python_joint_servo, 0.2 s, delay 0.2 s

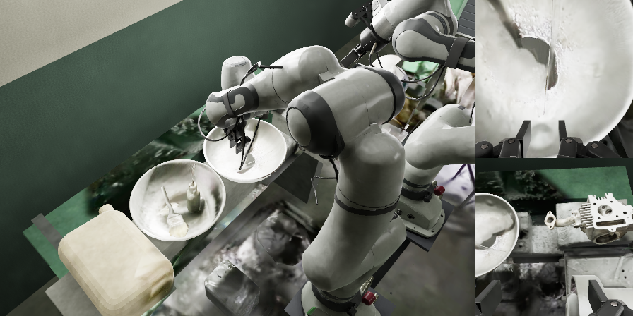R joints -5 -64 -8 -160 -2 125 -9, 346 -290 398, 48 0 -88, -1 -100 0, 88. L joints -17 9 -3 -127 2 136 80, 517 53 155, -1 1 -100, -98 19 1, 32. Camera -53 671 1070, 44 -48 -76, -74 -67 0
right.servo_j([-0.086, -1.109, -0.131, -2.799, -0.038, 2.178, -0.158])
right.gripper.move(0.088)
left.servo_j([-0.290, 0.164, -0.054, -2.211, 0.029, 2.375, 1.391])
left.gripper.move(0.032)

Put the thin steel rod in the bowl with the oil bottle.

left.servo_j([-0.305, 0.230, -0.073, -2.227, 0.038, 2.464, 1.393])
